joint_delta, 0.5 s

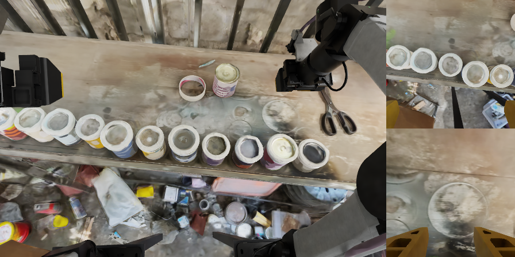R joints -10 108 88 -57 -1 -9, 402 -277 120, 23 -2 -97, -1 -100 2, 39. L joints 13 77 98 -85 7 11, 273 252 312, 45 -2 -89, 0 -100 2, 94. Camera 78 3 584, 41 -3 -91, -3 -100 2

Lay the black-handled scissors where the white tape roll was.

R396550599442459377501
